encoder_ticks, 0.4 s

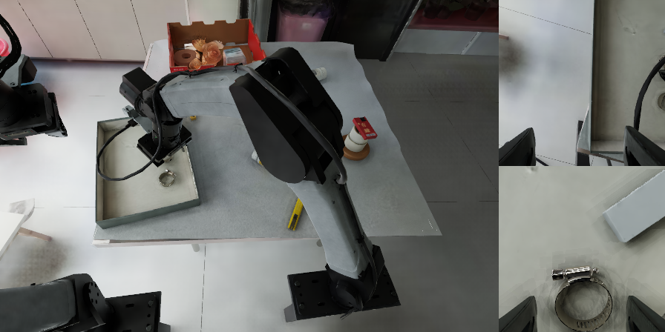R joints 45 128 98 -40 0 0, 357 131 30, 24 24 -94, 71 -71 0, 60. L joints 13 76 76 -71 0 0, 273 293 209, 32 7 -94, 22 -98 0, 59. Camera -60 -1 556, 56 -12 -82, -13 -99 6
2566,3509,3161,1598,2045,2052,60,2194,2913,2908,1245,2049,2051,59

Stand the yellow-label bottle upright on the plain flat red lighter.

2551,3445,3191,1500,2042,2039,59,2194,2913,2908,1245,2049,2051,59
